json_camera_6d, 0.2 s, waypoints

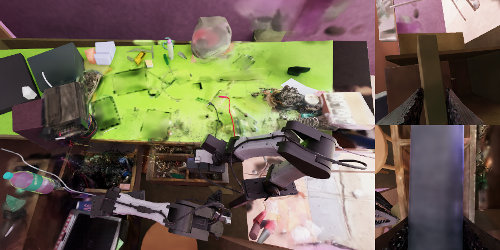R 103 179 888, -24 41 88, 8 -89 44, 49. L 151 334 947, 53 -57 63, -15 67 73, 28. Camera 839, -2 -46 -89
{"right": {"position": [0.103, 0.179, 0.888], "rotation": [-0.967, -0.174, -0.186, 0.077, -0.895, 0.440], "gripper": 0.049}, "left": {"position": [0.151, 0.334, 0.947], "rotation": [0.835, 0.481, -0.265, -0.155, 0.669, 0.727], "gripper": 0.028}}

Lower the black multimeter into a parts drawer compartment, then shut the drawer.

{"right": {"position": [0.106, 0.191, 0.907], "rotation": [-0.950, -0.196, -0.242, 0.065, -0.884, 0.463], "gripper": 0.008}, "left": {"position": [0.149, 0.333, 0.948], "rotation": [0.837, 0.481, -0.260, -0.159, 0.668, 0.727], "gripper": 0.000}}
